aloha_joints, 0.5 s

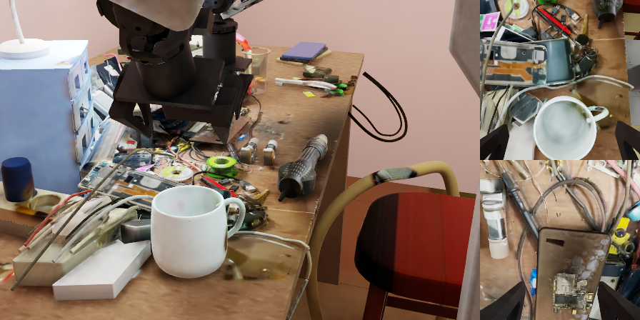R joints -61 -52 90 99 5 -41 63, 515 -208 63, 0 0 -100, 99 12 0, 60. L joints 81 70 -111 -121 42 28 30, 415 162 171, 5 -53 -85, -100 -8 -1, 89. Camera 124 810 439, 30 -87 -40, -94 -33 0
[1.409, 1.224, -1.938, -2.113, 0.729, 0.486, 0.531, 0.99, -1.060, -0.907, 1.578, 1.723, 0.090, -0.710, 1.105, 0.67]

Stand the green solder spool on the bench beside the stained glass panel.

[1.409, 1.224, -1.938, -2.113, 0.729, 0.486, 0.531, 0.99, -1.050, -0.823, 1.587, 1.784, 0.106, -0.829, 1.100, 0.68]
